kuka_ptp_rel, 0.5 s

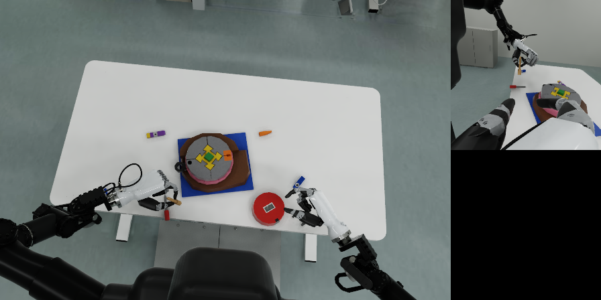R joints 4 -74 36 112 -50 -25 44, 294 -189 213, 4 99 -12, 99 -3 11, 26, tips 13 127 187, 15 173 205, -4 127 155, -24 136 149, -45 144 144. L joints -64 64 19 -104 74 29 -33, 287 129 138, -30 -87 -39, 91 -38 15, 7, tips 17 114 198, 13 157 212, 23 124 157, 41 135 149, 59 146 140. Camera 66 -23 1223, 34 1 -94, 9 -100 2

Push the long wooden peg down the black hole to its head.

R: PTP_REL {A1 -2.64, A2 32.39, A3 -3.25, A4 -3.39, A5 7.82, A6 18.01, A7 -0.01}
R: GRIP(25.4)
L: PTP_REL {A1 10.56, A2 -16.30, A3 -14.91, A4 -1.89, A5 -8.30, A6 7.66, A7 -0.52}
L: GRIP(0.0)
